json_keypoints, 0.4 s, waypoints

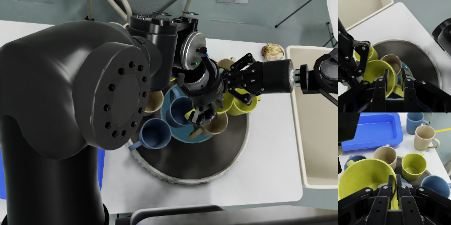R 373 -75 267, 10 70 -71, 99 -17 -2, 8. L 290 -48 306, -16 -56 -81, -87 47 -14, 25. Camera 149 207 874, 21 -24 -95, 0 -97 24
{"right": {"points": [361.0, -159.1, 351.7, 359.5, -73.1, 266.9, 387.2, -77.9, 266.2]}, "left": {"points": [309.7, 19.0, 403.5, 270.5, -37.6, 302.7, 309.7, -58.5, 309.2]}}

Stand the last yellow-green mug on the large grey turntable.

{"right": {"points": [361.4, -159.1, 352.9, 364.4, -73.7, 268.0, 384.1, -77.1, 267.7]}, "left": {"points": [304.4, 16.9, 416.8, 266.3, -43.2, 317.6, 308.0, -60.7, 322.6]}}
